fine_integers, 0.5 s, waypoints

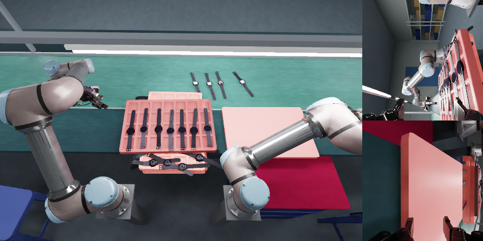R 403 -790 81, -1 84 -55, -1 55 84, 48. L 447 392 212, -42 -91 0, 0 0 -100, 75. Camera -178 -6 1056, 53 0 -85, 1 -100 1
40344,-78992,8062,167,-27589,-14949,4792,44694,39244,21214,-4413,-19763,19823,7467

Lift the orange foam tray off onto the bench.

39800,-80180,11351,169,-27553,-15002,4815,44700,39242,21210,-4414,-19769,19819,7415
